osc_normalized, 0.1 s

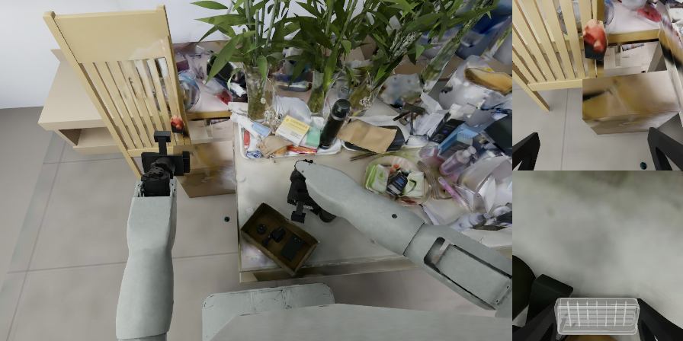R 443 -160 445, -15 -18 -97, 38 90 -23, 61. L 596 288 611, 78 8 -62, -1 -99 -14, 89. Base. Head -6 63. Camera 162 52 1324, 44 -5 -90, -10 -100 1

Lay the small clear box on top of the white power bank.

[-0.002, 0.002, 0.009, 0.000, 0.000, 0.000, -0.25, 0.000, 0.000, 0.000, 0.000, 0.000, 0.000, -0.99, 0.000, 0.000, 0.000, 0.000, 0.000]
